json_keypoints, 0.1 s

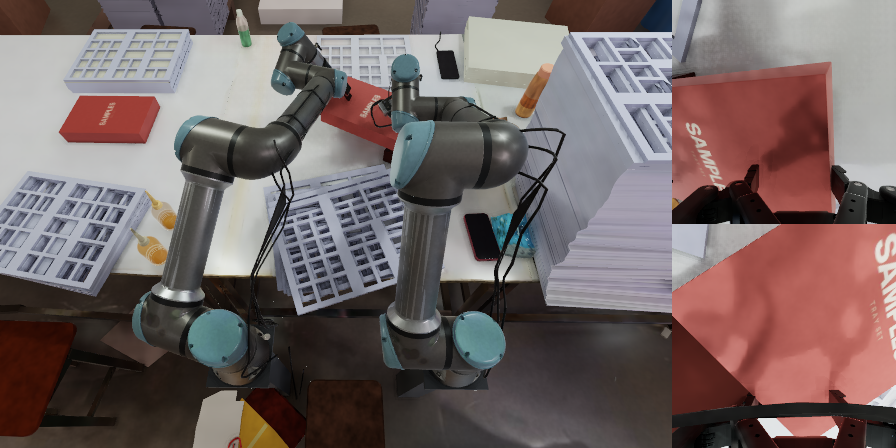R 788 -212 116, 43 -19 -88, 82 50 29, 72. L 877 13 116, 16 -51 -85, 60 73 -33, 72. Camera -171 19 984, 51 1 -86, 1 -100 -1
{"right": {"points": [736.5, -189.2, 222.4, 750.1, -234.9, 103.2, 825.1, -189.3, 129.5]}, "left": {"points": [858.1, 74.3, 218.1, 904.5, 47.1, 101.4, 849.8, -20.2, 131.5]}}

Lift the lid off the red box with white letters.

{"right": {"points": [748.5, -166.8, 223.4, 762.7, -212.0, 104.0, 837.4, -166.2, 130.7]}, "left": {"points": [869.2, 92.9, 220.3, 915.3, 64.5, 103.9, 860.4, -2.1, 134.4]}}
